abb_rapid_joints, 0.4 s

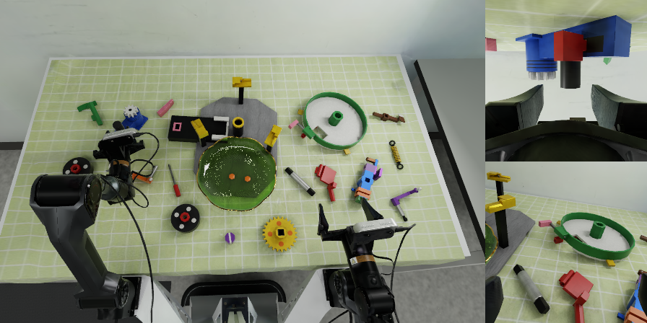R joints 1 -1 2 3 16 -10, 181 -283 161, 97 4 -24, 8 -99 14, 102. L joints 1 118 -37 -15 -65 1, 458 343 75, 95 22 -24, -23 97 0, 53. Camera -3 1 868, 41 -4 -91, -4 -100 3
T_ROB_R: MoveAbsJ [1.2,-1.5,2.0,2.6,16.1,-10.3], vmax, fine, tool0;
T_ROB_R: g_MoveTo 101.6;
T_ROB_L: MoveAbsJ [0.9,118.5,-37.0,-14.6,-64.8,1.1], vmax, fine, tool0;
T_ROB_L: g_MoveTo 52.9;

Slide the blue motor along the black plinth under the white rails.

T_ROB_L: MoveAbsJ [0.6,121.7,-37.0,-15.4,-67.2,0.2], vmax, fine, tool0;
T_ROB_L: g_MoveTo 52.4;
